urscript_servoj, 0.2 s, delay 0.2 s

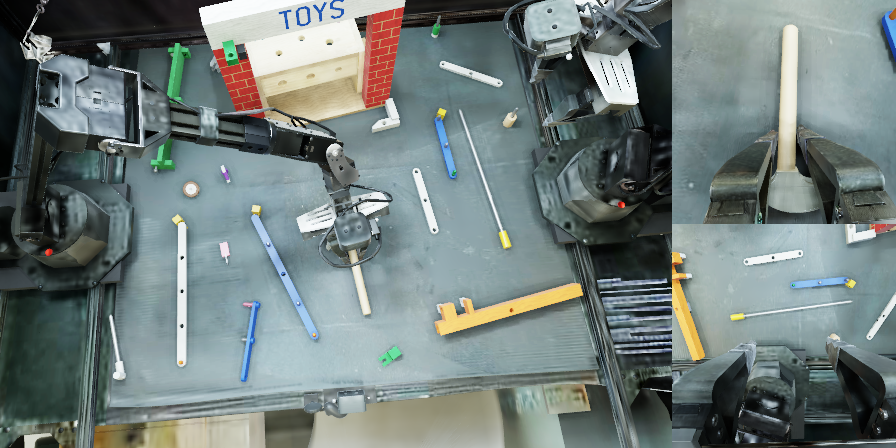R joints -21 -43 28 7 87 -20, 43 -286 279, 0 31 -95, 100 1 0, 60. L joints 6 35 0 -45 58 107, -83 -24 11, -60 -13 -79, -23 97 0, 14. Camera -290 14 818, 32 -2 -95, -8 -100 -1
servoj([-0.3681, -0.7576, 0.4894, 0.1219, 1.5262, -0.3514]) # right
rq_move(0) # right
servoj([0.0968, 0.6104, 0.0055, -0.7894, 1.0096, 1.8721]) # left
rq_move(194) # left

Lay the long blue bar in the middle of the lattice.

servoj([0.1311, 0.4099, 0.2056, -0.7960, 0.9698, 1.8369]) # left
rq_move(255) # left
